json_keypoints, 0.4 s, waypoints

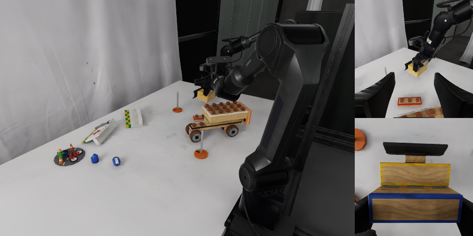R 409 -264 96, 32 0 -95, -6 -100 -2, 95. L 289 -30 242, 57 -80 -16, -81 -58 2, 62. Camera -47 715 497, 50 -73 -47, -83 -56 0
{"right": {"points": [369.7, -264.7, 209.6, 411.9, -206.6, 97.6, 405.4, -321.6, 94.7]}, "left": {"points": [220.0, 66.3, 261.7, 255.7, -53.8, 242.8, 322.0, -6.2, 241.4]}}

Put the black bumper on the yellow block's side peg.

{"right": {"points": [371.1, -270.0, 190.5, 412.1, -235.6, 76.9, 407.2, -309.5, 76.9]}, "left": {"points": [220.0, 66.3, 261.7, 255.2, -54.2, 242.8, 322.5, -5.8, 241.4]}}
